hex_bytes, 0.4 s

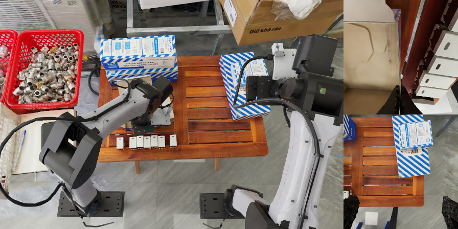R 247 584 288, -1 88 47, 100 1 1, 94. L -106 841 273, -21 98 -1, 20 3 -98, 3. Camera 900, 1 94 35, 100 -1 0

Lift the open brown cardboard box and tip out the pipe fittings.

80080080080080080000081A80086D7FA7FA800FAA
